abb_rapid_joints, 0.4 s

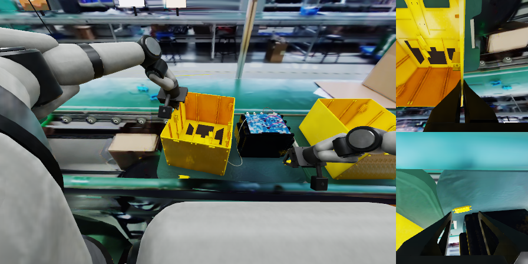R joints -45 86 -71 -116 -87 -27 -15, 390 -308 31, 35 11 -93, -6 99 10, 54. L joints -72 38 -64 -77 -67 -59 -34, 571 148 157, 29 -7 -95, 21 98 0, 3. Torso joints 536. Base. Camera 61 61 537, 70 0 -72, 0 -100 0
T_ROB_R: MoveAbsJ [-45.4,86.4,-70.7,-115.5,-87.5,-27.5,-14.5], vmax, fine, tool0;
T_ROB_R: g_MoveTo 53.9;
T_ROB_L: MoveAbsJ [-72.1,37.5,-63.9,-77.3,-67.0,-58.7,-33.7], vmax, fine, tool0;
T_ROB_L: g_MoveTo 3.0;
Set_torso [535.7];
Set_base [0.0,0.0,0.0];

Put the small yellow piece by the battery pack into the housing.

T_ROB_R: MoveAbsJ [-45.8,83.3,-69.8,-114.3,-95.3,-32.2,-14.6], vmax, fine, tool0;
T_ROB_R: g_MoveTo 55.0;
T_ROB_L: g_MoveTo 0.0;
Set_base [-0.1,0.0,0.0];
